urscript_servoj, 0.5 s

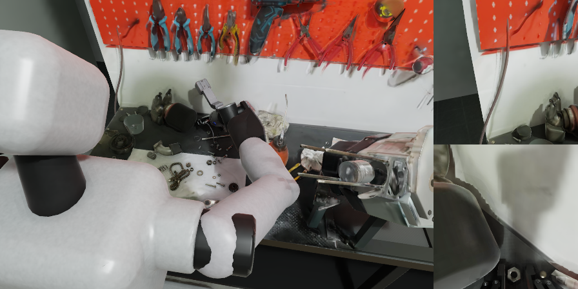R joints 53 21 -57 -56 41 33 17, 656 -47 14, 57 49 -66, 65 -76 0, 23. L joints 8 14 -31 -127 -7 47 -43, 463 324 213, 93 -25 -27, -26 -96 -2, 70. Camera -177 -246 769, 68 12 -72, 17 -99 0
servoj([0.9221, 0.3740, -0.9945, -0.9783, 0.7146, 0.5762, 0.2887]) # right
rq_move(171) # right
servoj([0.1331, 0.2511, -0.5379, -2.2155, -0.1161, 0.8219, -0.7505]) # left
rq_move(0) # left

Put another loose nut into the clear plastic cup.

servoj([0.9179, 0.3760, -0.9940, -0.9825, 0.7134, 0.5686, 0.2840]) # right
rq_move(255) # right
